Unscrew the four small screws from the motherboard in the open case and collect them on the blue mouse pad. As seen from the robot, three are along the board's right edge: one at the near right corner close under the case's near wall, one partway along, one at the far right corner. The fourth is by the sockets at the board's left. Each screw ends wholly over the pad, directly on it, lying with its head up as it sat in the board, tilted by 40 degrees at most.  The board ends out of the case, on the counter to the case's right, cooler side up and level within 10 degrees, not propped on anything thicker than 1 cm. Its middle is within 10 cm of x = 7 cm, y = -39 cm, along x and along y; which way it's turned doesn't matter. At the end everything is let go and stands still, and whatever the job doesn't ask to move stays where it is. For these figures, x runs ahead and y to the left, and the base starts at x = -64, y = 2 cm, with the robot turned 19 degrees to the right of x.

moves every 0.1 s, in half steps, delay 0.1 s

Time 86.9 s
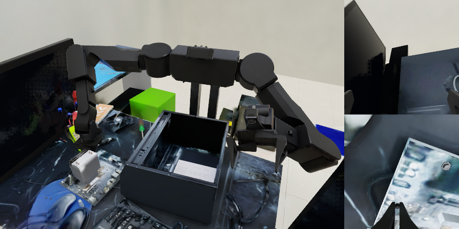C534 R410683427503599485600496493005e396581488 L550604341468528410413529540099e632629384

R496500508500462500500e501504516
R497502509500464500500
R494500508501464502500
R496498506501462502500
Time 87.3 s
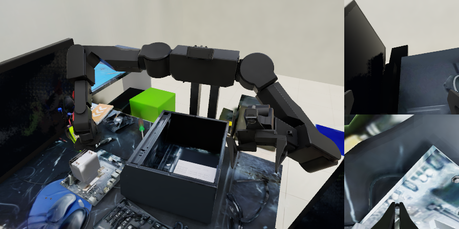C534 R410683427506599485598497519005e396581489 L550604341468528410413529540099e632629384

R496500506503462501500
R495500504503462501500
R496500499501462502500
R496500499501462502500
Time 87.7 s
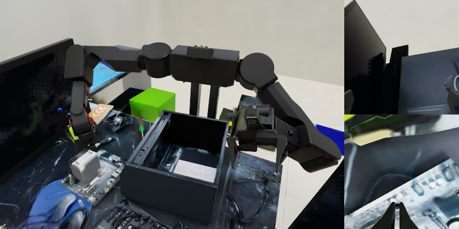C534 R410683428510599488587497550005e396581488 L551604341468528409413529540099e632629384

R496500499501462502500
R496500499501462502500
R496498499501478502500
R496496499
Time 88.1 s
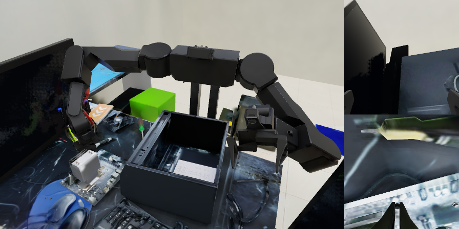C534 R410683428512599491575497566005e395581486 L551604341468528409413529540099e632629384

R496488499
R496482499
R496476499
R496468495
